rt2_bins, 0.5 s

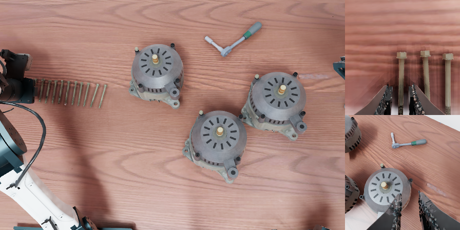R 336 -259 302, 61 46 -65, 60 -80 -1, 18. L 399 485 15, 41 -4 -91, -7 -100 1, 14. Camera -3 1 921, 35 8 -93, 5 -100 -7

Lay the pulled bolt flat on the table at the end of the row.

0 128 128 128 128 128 128 207 126 127 164 128 128 128 214
